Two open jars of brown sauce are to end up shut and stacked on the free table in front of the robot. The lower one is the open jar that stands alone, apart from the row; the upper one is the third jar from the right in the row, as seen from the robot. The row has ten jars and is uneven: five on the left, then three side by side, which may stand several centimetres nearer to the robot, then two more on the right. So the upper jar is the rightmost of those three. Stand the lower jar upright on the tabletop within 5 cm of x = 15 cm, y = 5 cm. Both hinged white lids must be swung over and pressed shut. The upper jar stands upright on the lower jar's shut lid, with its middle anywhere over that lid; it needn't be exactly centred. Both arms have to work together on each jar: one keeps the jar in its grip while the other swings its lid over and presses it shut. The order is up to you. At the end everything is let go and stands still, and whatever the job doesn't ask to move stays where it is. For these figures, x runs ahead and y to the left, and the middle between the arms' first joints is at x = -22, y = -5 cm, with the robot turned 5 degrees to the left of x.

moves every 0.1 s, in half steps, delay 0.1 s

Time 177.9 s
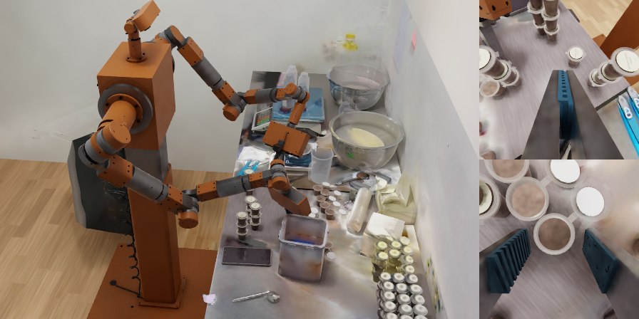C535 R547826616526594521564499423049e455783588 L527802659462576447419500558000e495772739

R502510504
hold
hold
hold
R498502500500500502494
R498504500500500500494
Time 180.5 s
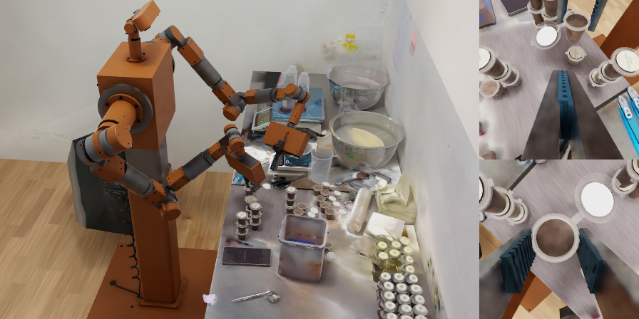C535 R508809643525594522565501424037e433788602 L527802659462576447419500558000e495772739

R485542507
R487538507
R492520505e496510484
R496506500e505506487
hold
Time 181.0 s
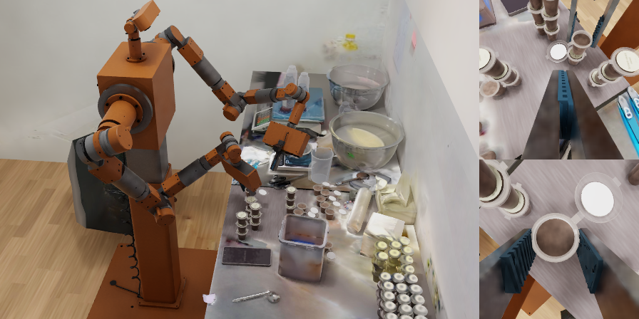C535 R505817644525594522565501424037e428791598 L527802659462576447419500558000e495772739

hold
hold
R502506500
R502510500
R502512500
R502512500
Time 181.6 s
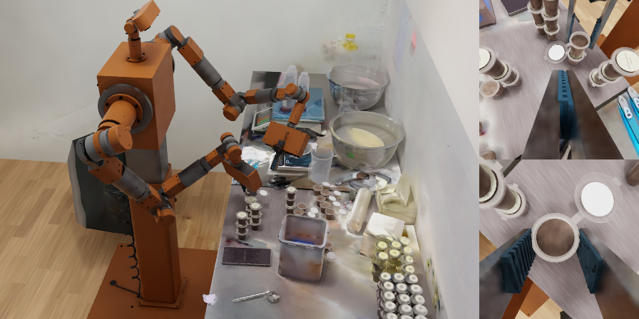C535 R506818644526594522564500423037e429792597 L527802659462576447419500558000e495772739

R500508500e507504485
Re507504487
hold
hold
hold
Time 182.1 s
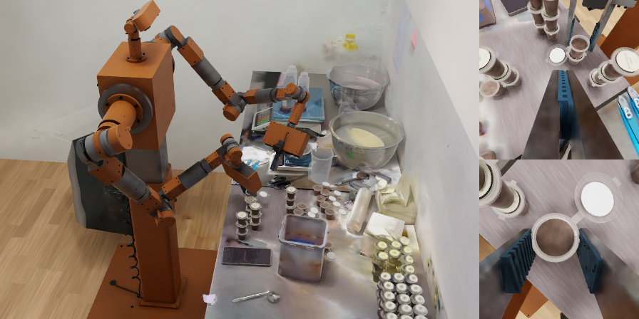C535 R506819644525594522565501424037e429793595 L527802659462576447419500558000e495772739

R500500500500500500520 L500502500
R500500500500500500520 L500504498
R500498500502512496514 L499510494
R500496500503524494500 L499514492
R492496503505538493500 L497518490
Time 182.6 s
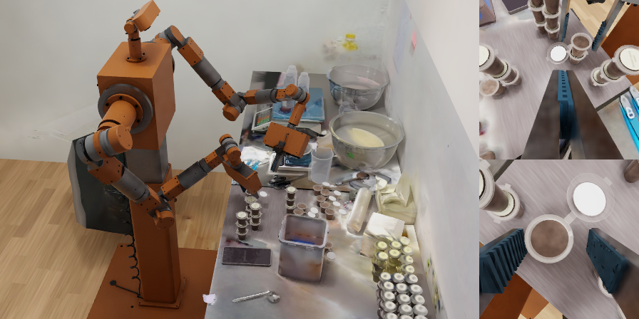C535 R506819643530593520557500418056e425794595 L527803659462576447419500558000e494772739

R492496503507550489500e453506513 L497520486
R490498503512538475500e430522481 L496524484498502500500
R492500501514522460500 L496526484
R488506497516516456500 L497524486
R488510497516512454500 L497520488
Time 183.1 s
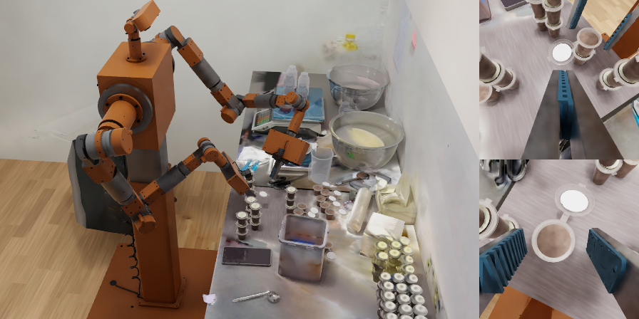C535 R506817644556580518531500405056e409797591 L527809655462575447419500559000e493774737

R490516497514504452500 L497518488
R492522499514496452500 L497516490
R498522498514494454500 L497512492
R500524498512494455500 L497510494
R502520500509496467500 L497508494498500502500
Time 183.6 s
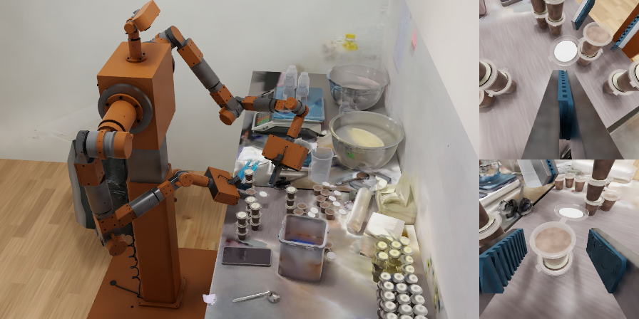C535 R507818644586543527529501404056e388802571 L526813653462575447419500559000e492775735

R500518502506496479500 L500506496
R502508502503498492500
R500504498
Re493496509
Re491496509
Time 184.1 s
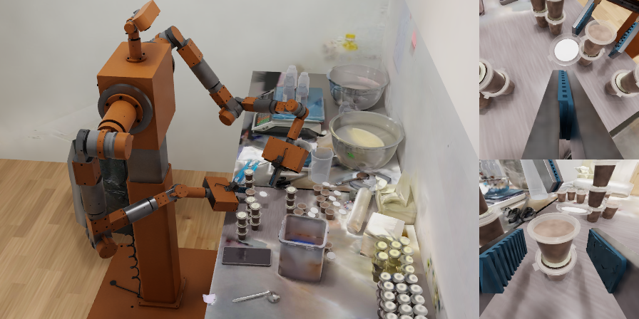C535 R507821645590530531532500405056e382802568 L526814652461575446419500559000e492775734

hold
hold
hold
R500502502500500496491 L498500498
R500504502501500494491
R498506502502500496482 L495522494
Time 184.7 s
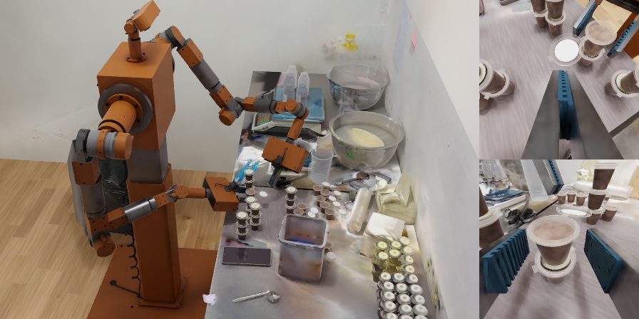C535 R507821645591528531532500405050e381801570 L526814652461575446419500559000e491775734

R498504502502500496482 L493544493
R498502502502500498482 L489542489
R500502500500502500482 L487532485
R500500500500500500491 L484516483
R500500500502500500491 L484504481
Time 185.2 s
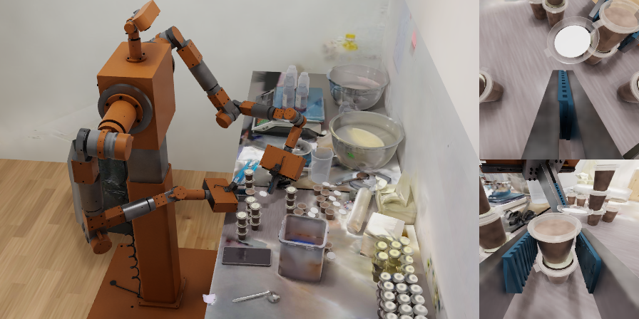C535 R507821646592526531532500405035e378800572 L523822649461575446419500559000e489778732

R500502498500500500491 L491486485
R500502500 L497474490
L495466486504500498500
L490464481508500495500
L476462478507500493500
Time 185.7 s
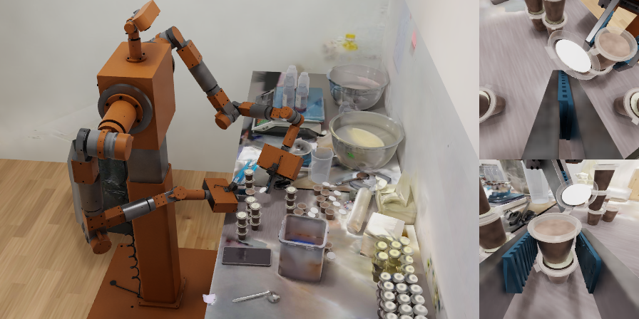C535 R507821645592526531532500405035e378800572 L521818645462576448419499558000e489778730

L462464482507500493500
L453474488505500493500
L447488495506500495500
L450502501508502495500
L456512504508502495500
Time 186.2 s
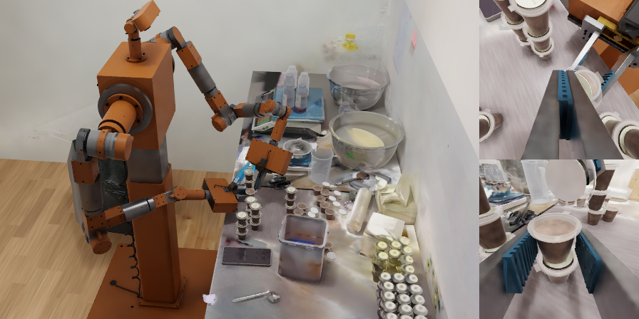C535 R507821645592526531532500405035e378800572 L510811642466581453419500559000e486780728

L468518503
L480520502
L492518501
L498516500
L500508502
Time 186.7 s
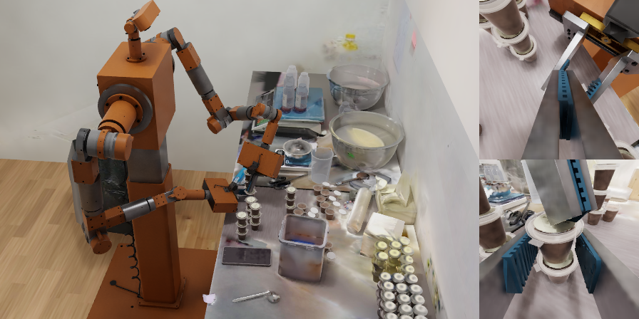C535 R507821645592526531532500405035e378800572 L504815642467583455419500559000e482783729

L500502502
L505476510
L514452519
L511466513
L504490504
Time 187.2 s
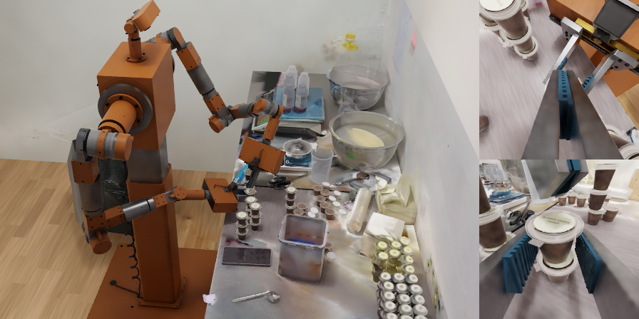C535 R507821646592526531532500405035e378800572 L506809645468583455419500559000e484782730

hold
hold
R500498500500500500522 L507482509
R500500500500500500522 L512464517
R500500500500500500516 L518454520
